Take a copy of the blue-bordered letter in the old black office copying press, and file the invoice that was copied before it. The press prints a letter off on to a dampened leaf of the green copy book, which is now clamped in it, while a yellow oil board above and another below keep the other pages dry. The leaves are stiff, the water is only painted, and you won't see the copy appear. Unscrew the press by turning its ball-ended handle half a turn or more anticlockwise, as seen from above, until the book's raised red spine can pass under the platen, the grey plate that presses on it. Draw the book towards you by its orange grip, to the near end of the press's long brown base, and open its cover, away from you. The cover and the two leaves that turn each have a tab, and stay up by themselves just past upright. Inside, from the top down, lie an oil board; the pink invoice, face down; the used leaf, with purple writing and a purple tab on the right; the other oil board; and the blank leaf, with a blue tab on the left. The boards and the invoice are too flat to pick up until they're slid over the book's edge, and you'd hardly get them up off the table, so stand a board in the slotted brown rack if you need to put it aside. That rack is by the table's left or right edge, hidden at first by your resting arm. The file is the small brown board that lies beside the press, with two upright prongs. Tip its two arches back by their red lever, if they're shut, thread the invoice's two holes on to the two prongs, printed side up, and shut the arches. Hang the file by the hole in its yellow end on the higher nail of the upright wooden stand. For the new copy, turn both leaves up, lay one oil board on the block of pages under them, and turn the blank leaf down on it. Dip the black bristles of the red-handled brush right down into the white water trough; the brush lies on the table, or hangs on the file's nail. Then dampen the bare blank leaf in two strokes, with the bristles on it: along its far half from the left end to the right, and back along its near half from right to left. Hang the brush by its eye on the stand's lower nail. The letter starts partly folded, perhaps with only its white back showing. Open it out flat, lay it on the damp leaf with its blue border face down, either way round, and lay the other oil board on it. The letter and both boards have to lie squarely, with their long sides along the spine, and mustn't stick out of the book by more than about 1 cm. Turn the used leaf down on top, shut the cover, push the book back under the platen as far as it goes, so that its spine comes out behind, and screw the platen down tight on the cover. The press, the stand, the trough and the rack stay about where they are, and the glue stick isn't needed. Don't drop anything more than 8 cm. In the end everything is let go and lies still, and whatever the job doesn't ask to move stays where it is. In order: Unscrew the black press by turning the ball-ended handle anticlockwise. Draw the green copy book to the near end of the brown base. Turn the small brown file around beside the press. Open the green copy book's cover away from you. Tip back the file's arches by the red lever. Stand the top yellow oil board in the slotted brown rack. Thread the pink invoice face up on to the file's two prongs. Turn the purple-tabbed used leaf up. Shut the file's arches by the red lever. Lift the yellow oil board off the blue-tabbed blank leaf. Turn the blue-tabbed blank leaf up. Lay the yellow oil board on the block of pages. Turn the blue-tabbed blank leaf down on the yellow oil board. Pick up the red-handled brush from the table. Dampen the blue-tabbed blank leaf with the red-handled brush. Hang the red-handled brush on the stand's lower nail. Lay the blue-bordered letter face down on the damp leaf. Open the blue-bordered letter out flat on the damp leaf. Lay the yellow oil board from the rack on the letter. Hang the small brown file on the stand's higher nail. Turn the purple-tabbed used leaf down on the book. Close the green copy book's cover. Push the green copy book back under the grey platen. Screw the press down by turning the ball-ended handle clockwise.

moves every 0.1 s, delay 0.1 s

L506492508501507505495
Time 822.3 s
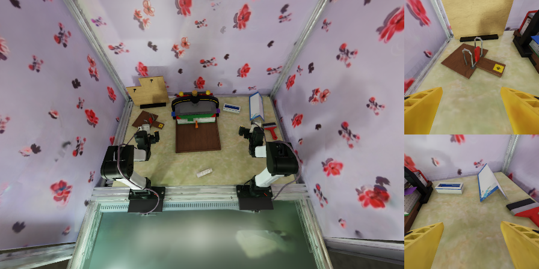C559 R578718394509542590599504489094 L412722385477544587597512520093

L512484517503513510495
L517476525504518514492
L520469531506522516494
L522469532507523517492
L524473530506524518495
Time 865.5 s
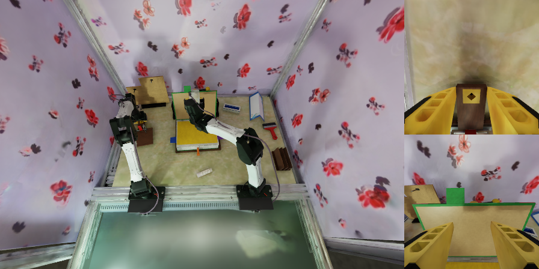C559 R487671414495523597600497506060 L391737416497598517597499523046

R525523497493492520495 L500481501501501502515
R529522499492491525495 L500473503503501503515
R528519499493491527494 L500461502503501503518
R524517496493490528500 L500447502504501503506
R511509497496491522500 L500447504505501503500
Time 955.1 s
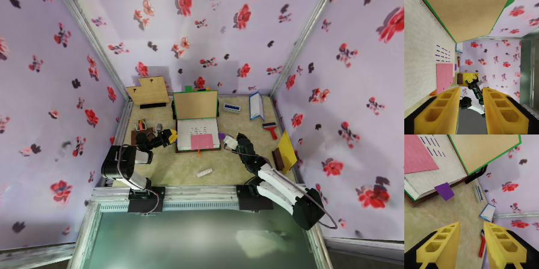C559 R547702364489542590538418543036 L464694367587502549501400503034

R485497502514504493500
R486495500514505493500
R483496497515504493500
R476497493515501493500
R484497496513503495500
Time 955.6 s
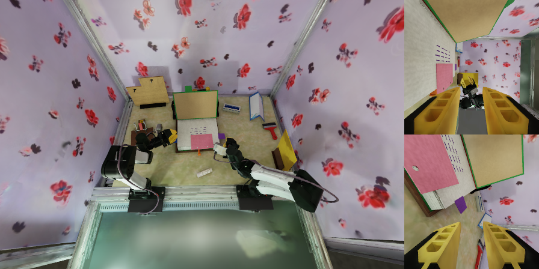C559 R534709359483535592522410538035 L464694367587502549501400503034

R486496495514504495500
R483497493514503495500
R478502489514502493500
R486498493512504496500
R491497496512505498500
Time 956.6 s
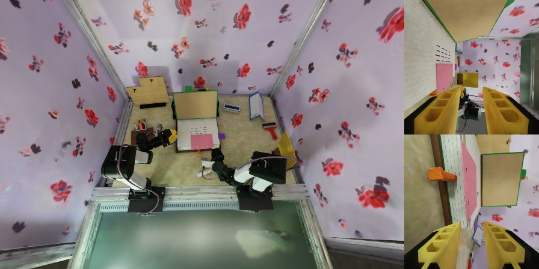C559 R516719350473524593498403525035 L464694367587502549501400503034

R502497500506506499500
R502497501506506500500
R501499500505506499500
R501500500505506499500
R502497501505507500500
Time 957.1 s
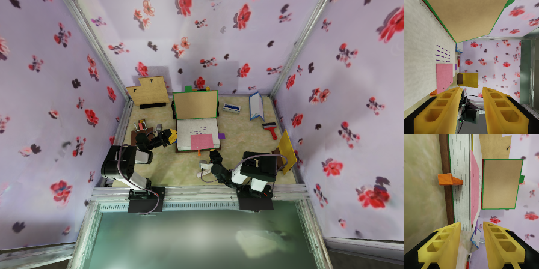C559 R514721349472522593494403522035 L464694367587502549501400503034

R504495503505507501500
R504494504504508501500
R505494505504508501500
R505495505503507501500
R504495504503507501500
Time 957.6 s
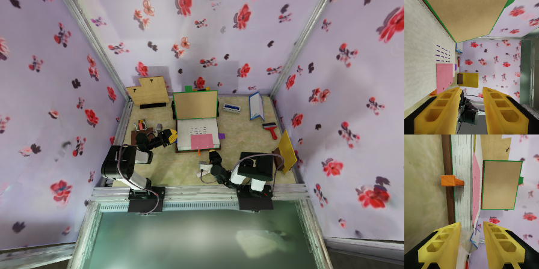C559 R513722348472521594493402520035 L464694367587502549501400503034

R504495504503507501500
R504495504503507501500
R504495504503507501500
R504495504503507501500
R504496504503506501500
R505497503502505501500
R504498502502504500500
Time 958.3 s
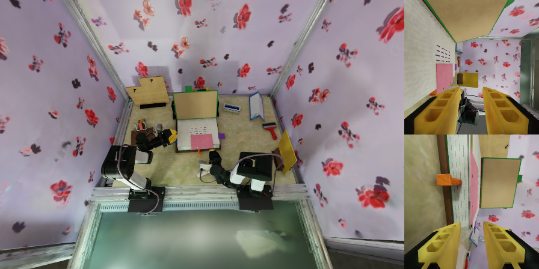C559 R514721349475520595494402519035 L464694367587502549501400503034

R503498502501503501500
R502498501
R501498501
R501498501
R501499501
R502499501
R502499501
R502499501
R502499501
R502499501
hold
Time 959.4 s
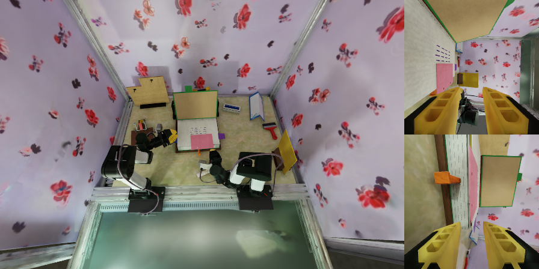C559 R514721349476519595495402518035 L464694367587502549501400503034

hold
hold
hold
hold
hold
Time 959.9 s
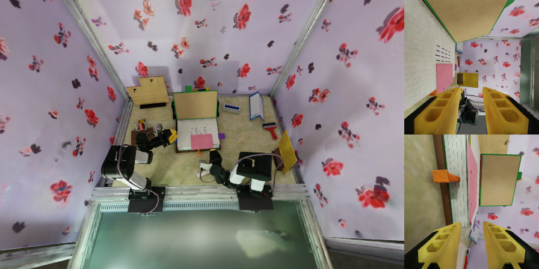C559 R515720349477519596495402518035 L464694367587502549501400503034

R497502509
R495505518499498501500
R492507523
R490506524499496500500
R485504521500494500500
R484504521500493500500
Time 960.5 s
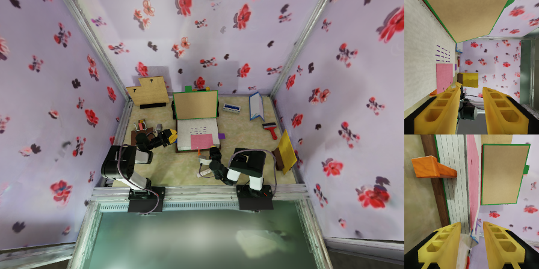C559 R515723357482519597497402518035 L464694367587502549501400503034

R487503513500493499500
R490502505500493499500
R492497499499493498491
R494495499499494497491
R495494499498494496487
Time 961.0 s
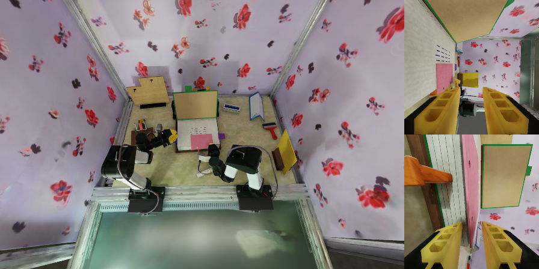C559 R513723361480518596498402518029 L464694367587502549501400503034

R496492499498495496491
R496493499498495496487
R497496499498496496491
R497497499498496496487
R497495499498496496492
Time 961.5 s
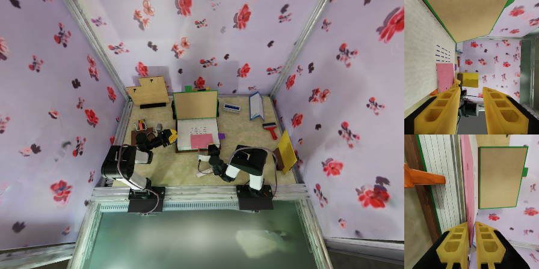C559 R513720361479518596498402518006 L464694367587502549501400503034

R497496499498496496500
R497501498498495495500
R497488499498495496500
R497473499499495497499
R497475499499496497499
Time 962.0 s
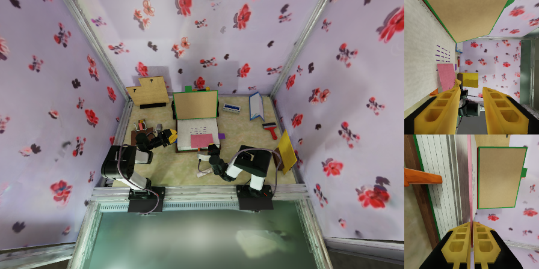C559 R513717361479518596498402518002 L464694367587502549501400503034

R497487499498496496499
R497506497497497493499
R497510495498497493499
R496506496499497495500
R497506497499498496499
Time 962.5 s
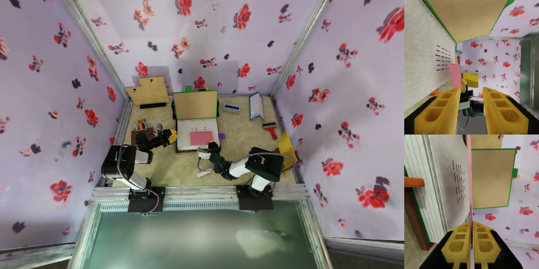C559 R512711361479517596499402517002 L464694367587502549501400503034

R498505498499498496499
R498504498499498496499
R498503498500498497500
R498503498500498497500
R498503498500498497500
R498502498500498497499
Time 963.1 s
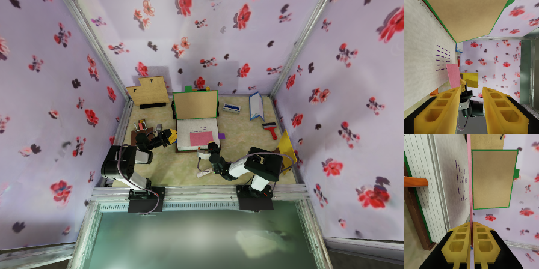C559 R512712361478518596498402518002 L464694367587502549501400503034

R498501498500498497500
R499501499
hold
hold
hold
hold
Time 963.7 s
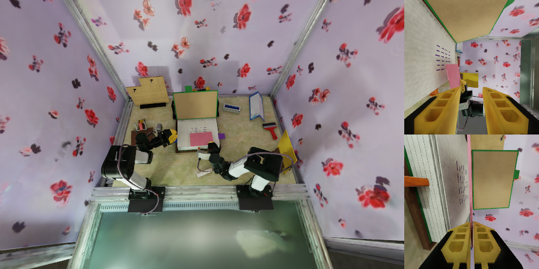C559 R512712361478518596497402518002 L464694367587502549501400503034

hold
hold
hold
hold
hold
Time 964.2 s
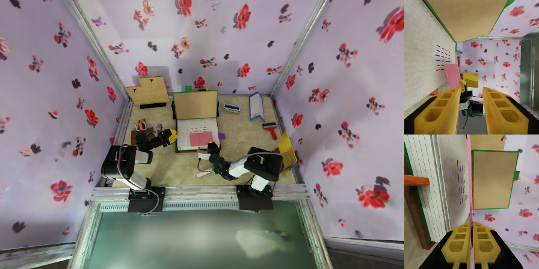C559 R512712361478518596495402517002 L464694367587502549501400503034

hold
R499497499496498508499
R499494500493497515499
R498491500491496521499
R497491501489495525499
R497496501487495525499
R496499500485494525499
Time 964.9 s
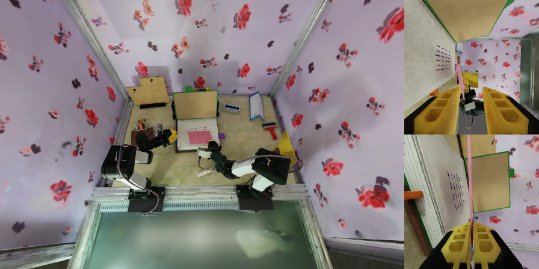C559 R510708361470519594514404524002 L464694367587502549501400503034

R494499499484494525499
R492499499484494525499
R491498499483494525499
R489497500483495525499
R488493501483495526499
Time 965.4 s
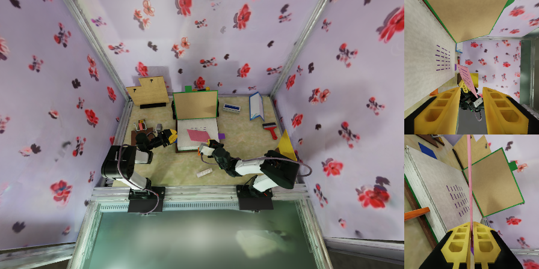C559 R508707361459525588537417541002 L464694367587502549501400503034

R486490502483495527499
R485488503482495527499
R485487504482495527499
R484487503482495527499
R484487503481495526499
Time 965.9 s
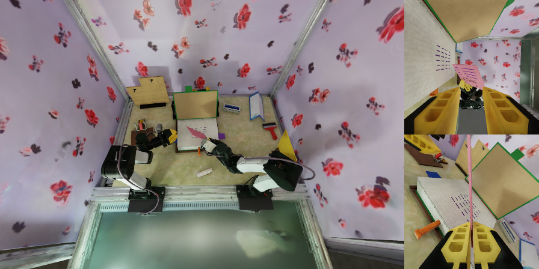C559 R505706362448529580555440558002 L464694367587502549501400503034

R484487502481495526499
R484487503480495526499
R485489503480495525499
R485490503479494524499
R485493503478494523499
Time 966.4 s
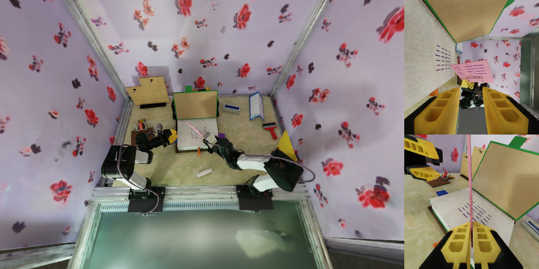C559 R501702363437530572566472570002 L464694367587502549501400503034

R485496503477494522499
R485498503476494521499
R486497503476494520499
R486496503476494520499
R487496503476494520499
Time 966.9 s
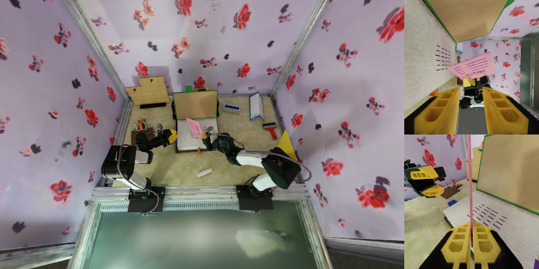C559 R498701365426530561565507576002 L464694367587502549501400503034

R487497503476494519499
R488496504476494520499
R488493504477494520499
R489490505477494520499
R488487505478494521499
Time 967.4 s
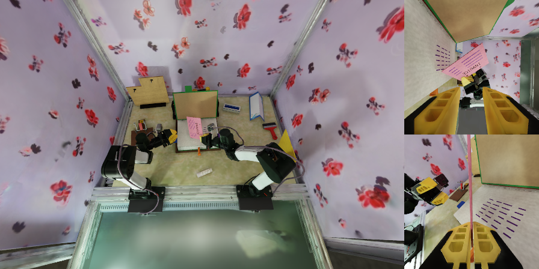C559 R496703366418532548558542570002 L464694367587502549501400503034

R488485506479494521499
R489486505479493520499
R490486505479493520499
R491484506479493520499
R491484505479493519499
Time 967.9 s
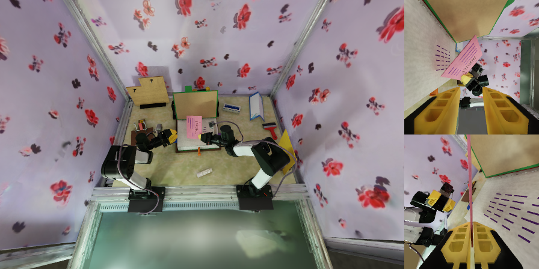C559 R494702368411527536544571555002 L464694367587502549501400503034

R491484505478493518499
R491484504478492518499
R492484504478492518499
R493484504478492517499
R492483504478491516499
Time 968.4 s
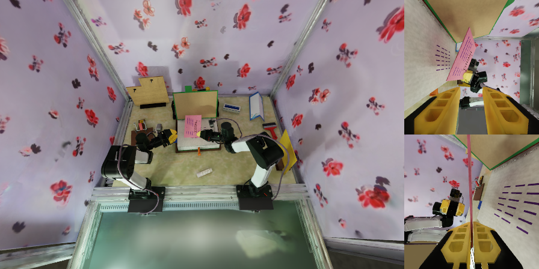C559 R492700370405519524526591531002 L464694367587502549501400503034

R492481504478491516499
R491481504478491516499
R492481502478490515499
R494485502485492511499
R497487501492495508499
